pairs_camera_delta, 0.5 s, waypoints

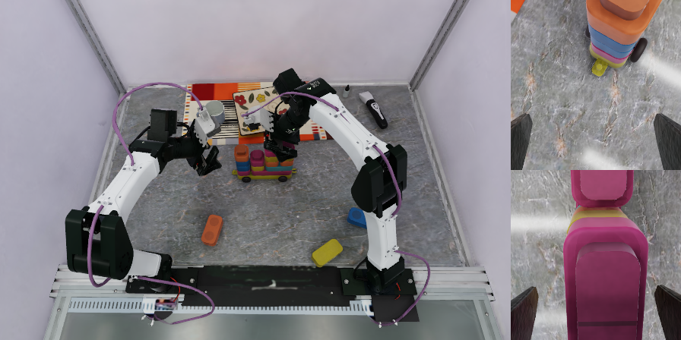R 70 -65 935, -47 45 76, 0 -86 50, 74. L -125 -45 938, 72 -8 69, 50 75 -44, 75. Camera 951, -3 -49 -87

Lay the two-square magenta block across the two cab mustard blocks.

R: position x=+48 y=-31 z=-59 rotation rx=+4.6 ry=+3.9 rz=+15.8 grip=+1 | L: position x=+0 y=+0 z=+0 grip=-1
